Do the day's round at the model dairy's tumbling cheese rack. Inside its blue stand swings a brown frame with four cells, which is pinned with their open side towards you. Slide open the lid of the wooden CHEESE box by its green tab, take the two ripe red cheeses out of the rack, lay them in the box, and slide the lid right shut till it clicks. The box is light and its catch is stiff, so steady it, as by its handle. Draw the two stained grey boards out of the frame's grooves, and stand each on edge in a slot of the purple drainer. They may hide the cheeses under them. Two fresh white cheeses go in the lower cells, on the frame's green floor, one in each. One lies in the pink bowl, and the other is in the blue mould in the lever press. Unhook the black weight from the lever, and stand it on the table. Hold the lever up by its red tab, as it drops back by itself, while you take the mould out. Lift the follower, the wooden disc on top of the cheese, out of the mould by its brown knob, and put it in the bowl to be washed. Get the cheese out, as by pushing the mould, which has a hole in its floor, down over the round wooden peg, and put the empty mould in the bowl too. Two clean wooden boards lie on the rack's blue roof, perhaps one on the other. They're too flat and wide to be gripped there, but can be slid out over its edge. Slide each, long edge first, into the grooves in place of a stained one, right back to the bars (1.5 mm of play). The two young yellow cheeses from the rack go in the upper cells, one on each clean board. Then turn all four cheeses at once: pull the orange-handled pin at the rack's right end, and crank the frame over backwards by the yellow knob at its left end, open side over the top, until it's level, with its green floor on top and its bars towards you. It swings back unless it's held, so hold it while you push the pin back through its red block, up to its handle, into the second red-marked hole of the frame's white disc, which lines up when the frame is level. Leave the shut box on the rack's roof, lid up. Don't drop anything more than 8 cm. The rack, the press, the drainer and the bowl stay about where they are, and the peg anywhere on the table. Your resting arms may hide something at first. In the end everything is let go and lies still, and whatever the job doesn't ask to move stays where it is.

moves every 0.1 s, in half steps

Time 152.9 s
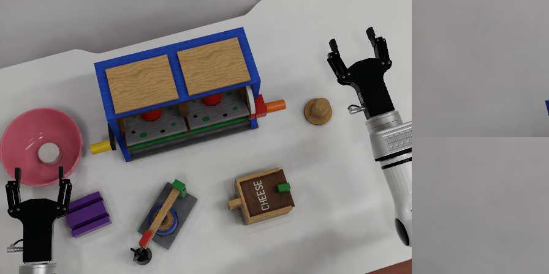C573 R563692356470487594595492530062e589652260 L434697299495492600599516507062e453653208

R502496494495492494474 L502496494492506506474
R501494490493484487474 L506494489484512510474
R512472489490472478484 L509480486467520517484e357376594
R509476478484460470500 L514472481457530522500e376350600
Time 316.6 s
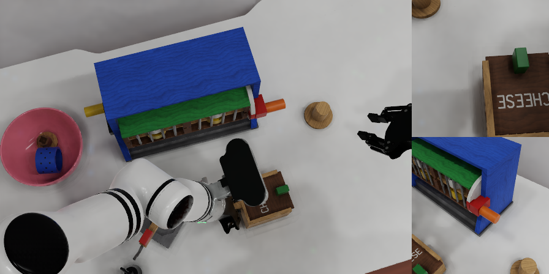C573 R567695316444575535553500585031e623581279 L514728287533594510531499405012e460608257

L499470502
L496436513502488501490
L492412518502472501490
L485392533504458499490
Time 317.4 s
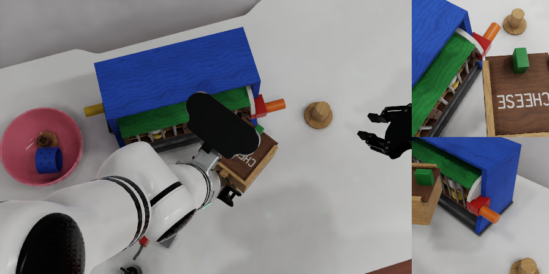C573 R567695316444575535553500585031e623581279 L506693295520594527581499441012e472568254

L469404553502442501490
L451434564502440501490
L439456579504440499490
L434482582502444501490
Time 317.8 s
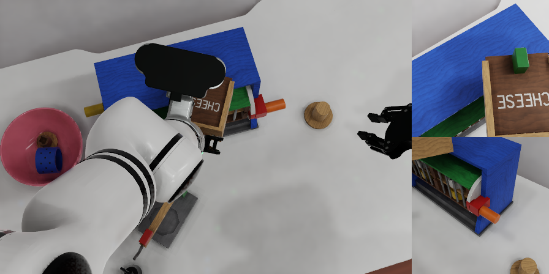C573 R567695316444575535553500585031e623581279 L495680309506594534598500481012e476561251

L437498579500450500490
L445510562500460500490
L453512550500466500490
L470516535499478497490
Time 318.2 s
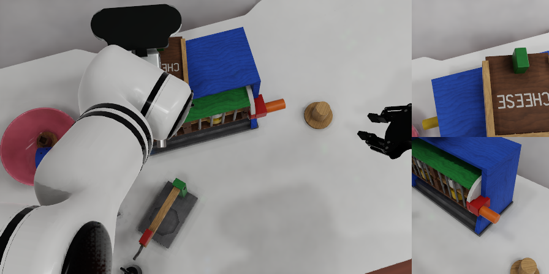C573 R567695316444575535553500585031e623581279 L484681322497594535600500510012e476567254

L482522524499486497490
L493526508498492499490
L502524501
L503516499500500500519
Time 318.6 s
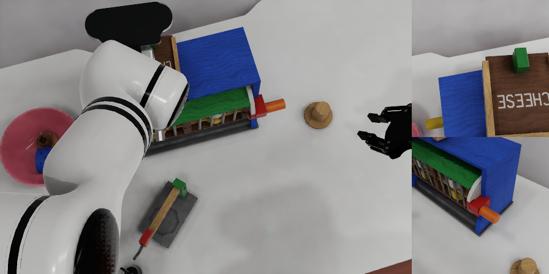C573 R567695316444575535553500585031e623581279 L482685324495594534599500515012e476572256

L501506503501500498519
L501502503500500500515
hold
L504500499
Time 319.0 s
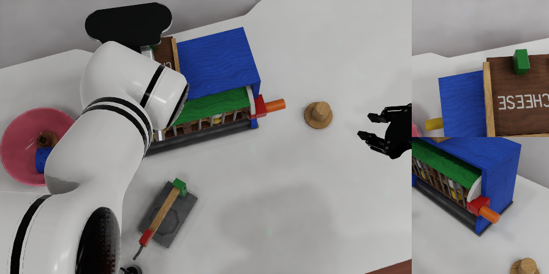C573 R567695316444575535553500585031e623581279 L482686324495594534599500515030e476572256

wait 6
L502480492
L502458486
L500436485
L503428482
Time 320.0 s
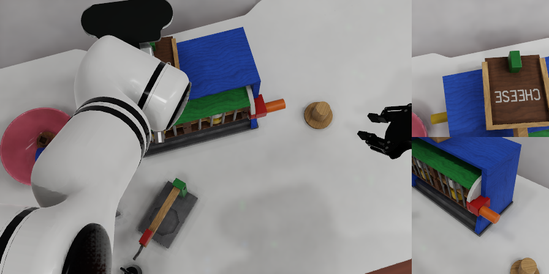C573 R567695316444575535553500585031e623581279 L482679321495594533599500514030e476566254

L504444489
L502462494
L500484494
L503494499
